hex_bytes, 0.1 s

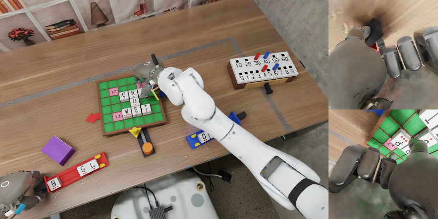R -78 700 426, -1 100 2, 24 2 -97, 40, tips -66 -138 232, -61 -188 232, -30 -138 133, -6 -138 135, 8 -150 123. L -394 761 88, 0 100 0, -48 0 88, 15, tips -60 153 217, -62 179 220, -35 150 122, -17 156 123, 5 158 114. Camera 783, 0 90 44, 100 0 0

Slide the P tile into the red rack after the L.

8077F78137E88058138D9800800800800800800800800800800800800800800800800800800800800800E39800800800800800800800800800800800800800800800
